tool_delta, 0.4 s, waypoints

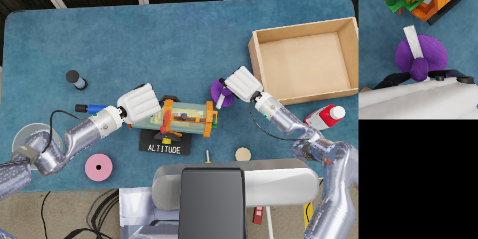R 172 1008 276, -31 95 0, -69 -23 68, 25, tips -31 82 144, -33 121 145, -39 82 102, -49 85 83, -67 89 77. L -101 858 185, 1 100 -1, 93 0 36, 41, tips 39 75 144, 44 129 140, 48 81 97, 58 84 76, 74 85 68. Camera 1124, 0 99 17, 100 0 0

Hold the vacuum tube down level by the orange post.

R473552518530462476475t500499500i500499500 L525457523500501492507t500500500i500500500
